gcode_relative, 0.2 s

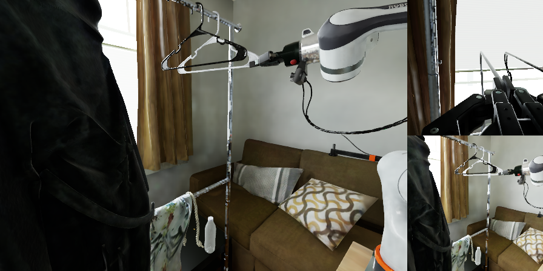R 474 -23 971, 94 33 -10, -33 94 0, 7. Camera 12 559 819, 79 -58 -18, -59 -81 -1

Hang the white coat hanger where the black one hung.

G91 G1 X-0.4 Y-0.1 Z-0.1 A0.1 B0.1 C-0.1 S0.0
